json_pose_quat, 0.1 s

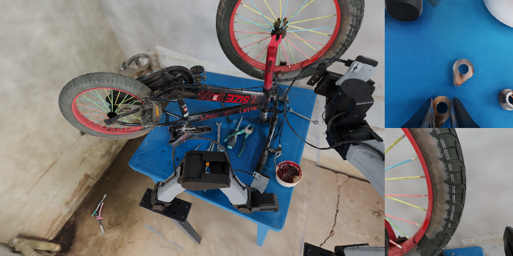R 451 -177 491, 100 2 5, 3 -97 -26, 97. L 201 -25 14, 63 -10 -77, -16 -99 0, 17. Camera -149 -37 960, 50 35 -79, 36 -92 -18
{"right": {"position": [0.451, -0.177, 0.491], "rotation": [0.101, -0.684, 0.082, -0.718], "gripper": 0.097}, "left": {"position": [0.201, -0.025, 0.014], "rotation": [0.027, 0.937, -0.078, 0.338], "gripper": 0.017}}

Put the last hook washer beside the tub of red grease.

{"right": {"rotation": [0.102, -0.683, 0.083, -0.719], "gripper": 0.098}, "left": {"gripper": 0.011}}
